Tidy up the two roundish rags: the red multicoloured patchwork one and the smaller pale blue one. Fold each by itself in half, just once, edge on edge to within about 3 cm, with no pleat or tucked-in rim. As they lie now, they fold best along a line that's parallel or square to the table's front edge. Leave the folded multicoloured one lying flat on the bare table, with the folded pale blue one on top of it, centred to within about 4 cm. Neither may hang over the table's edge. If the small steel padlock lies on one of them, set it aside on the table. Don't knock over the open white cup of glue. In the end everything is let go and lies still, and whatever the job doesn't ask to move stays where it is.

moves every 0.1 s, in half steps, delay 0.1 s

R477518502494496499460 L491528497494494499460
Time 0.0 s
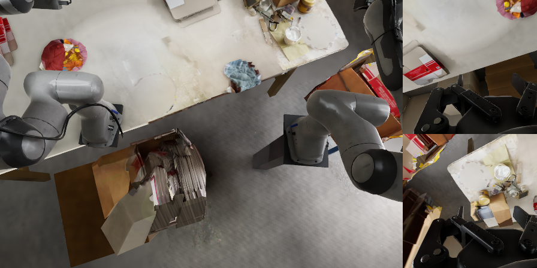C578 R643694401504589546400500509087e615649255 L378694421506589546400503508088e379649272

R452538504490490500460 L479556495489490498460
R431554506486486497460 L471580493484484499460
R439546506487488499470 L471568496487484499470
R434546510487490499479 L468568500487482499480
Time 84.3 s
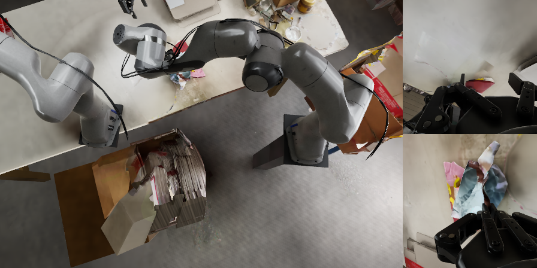C578 R465775391540590515417543465009e549684347 L431754443525593472548513586080e332663379

R515502504500470500492
R521498510502466499492
R526498513503462498492
R529498514503462498492
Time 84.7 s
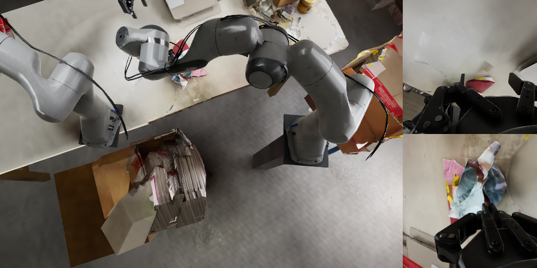C578 R466775391537591518421541455009e552679348 L431754443525593472548513587080e332663379

R527498511504462499492
R526498509504464499492
R526498509504464499492
R523498508503464501492
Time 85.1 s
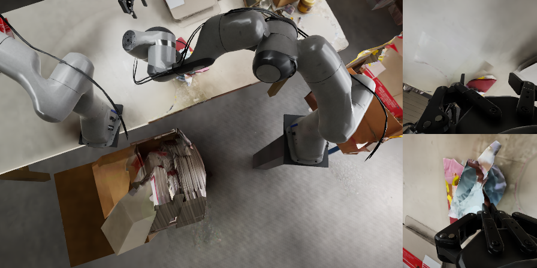C578 R469775392534591524429542444009e555671349 L431754443525593472548513587080e332663379

R516498506503472501492
R515498507503472501492
R515498507504470499492
R508498504504474499492
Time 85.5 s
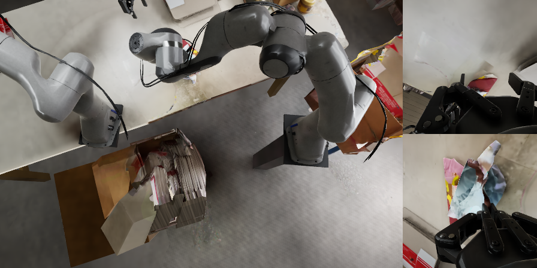C578 R472775393531591528436541435009e559665350 L431754443525593472548513587080e332663379

R502496503503482501492
R497496502503488501492
R492496503503490501492
R491498504503492501492
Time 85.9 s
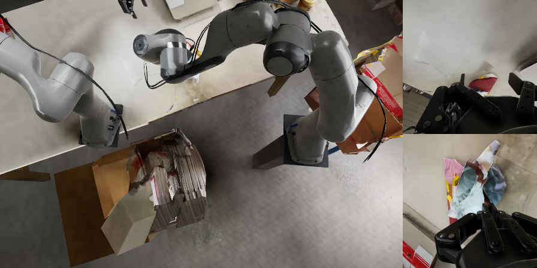C578 R474775393529591530440542432009e561663350 L431754443525593472548513587080e332663379

R488498504503492501492
R488498504503494501492
R490498502
R492500503
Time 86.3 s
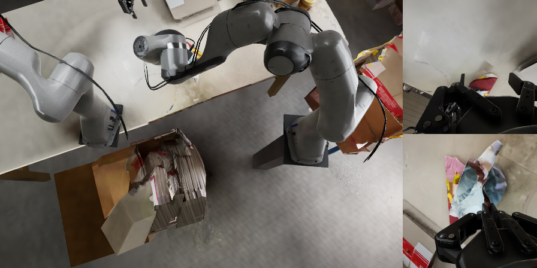C578 R474775393529590532442543430009e561662350 L431754443525593472548513587080e332663379

R494502502
R496502501
R496502501
R496502501
R496502501
R496502501
R496502501
R496502501
R497502502
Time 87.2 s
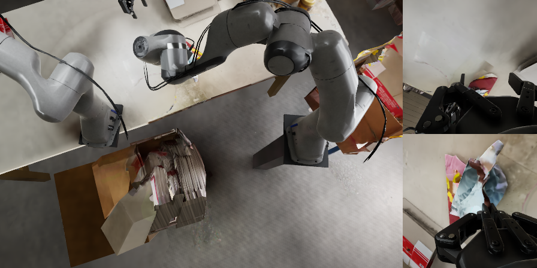C578 R473775393528590532443543430009e561663350 L431754443525593472548513587080e332663379

hold
hold
hold
hold
